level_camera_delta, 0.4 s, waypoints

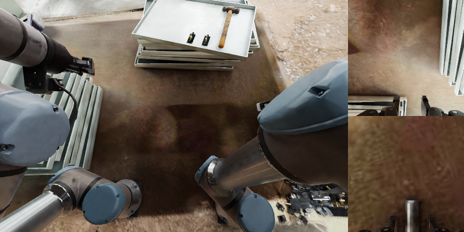R 458 730 306, 0 100 0, -55 0 -83, 44. L -288 349 318, -1 89 45, -100 -3 4, 31. Camera 750, -3 91 42, 100 3 0

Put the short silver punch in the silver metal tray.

R500502500500500500456 L500500500500500500501
